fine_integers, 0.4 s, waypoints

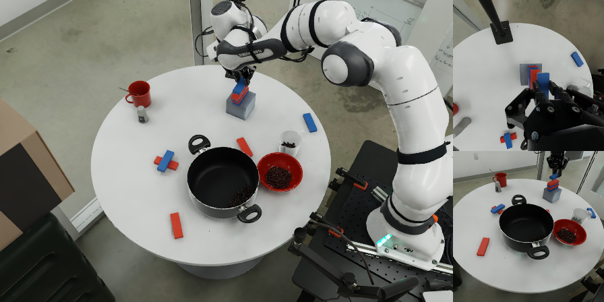R 669 -246 183, -15 -18 -97, -98 -6 17, 30. Camera 170 679 1243, 30 -48 -82, -85 -53 1
66933,-24578,18348,21307,-19754,93,2981

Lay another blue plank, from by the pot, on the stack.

67995,-24252,17088,21488,-19915,-61,0
